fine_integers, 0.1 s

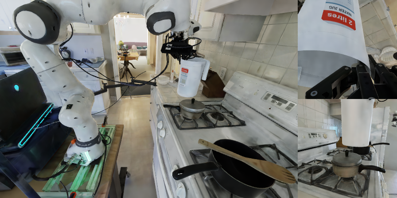R 525 204 352, 29 51 -81, -87 49 0, 7. Camera 322 -503 496, 2 88 -48, 100 -2 1
52496,20359,35236,-12911,22193,4227,686

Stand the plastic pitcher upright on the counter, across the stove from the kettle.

51967,25758,35165,-14536,20969,4988,2
